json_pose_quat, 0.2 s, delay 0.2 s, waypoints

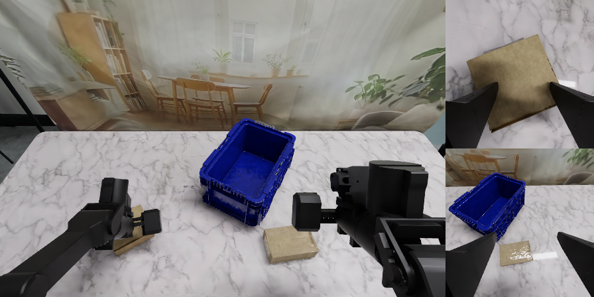R 354 -219 282, 76 1 -65, 1 -100 -1, 86. L 400 255 43, 42 10 -90, 22 -97 0, 70. Camera 87 -10 707, 69 1 -73, 2 -100 0
{"right": {"position": [0.354, -0.219, 0.282], "rotation": [0.005, -0.907, -0.001, -0.420], "gripper": 0.086}, "left": {"position": [0.400, 0.255, 0.043], "rotation": [0.026, -0.970, -0.109, -0.218], "gripper": 0.070}}

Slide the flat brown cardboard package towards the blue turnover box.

{"right": {"position": [0.353, -0.219, 0.283], "rotation": [0.005, -0.907, -0.001, -0.421]}, "left": {"position": [0.377, 0.237, 0.038], "rotation": [0.022, -0.972, -0.102, -0.210]}}
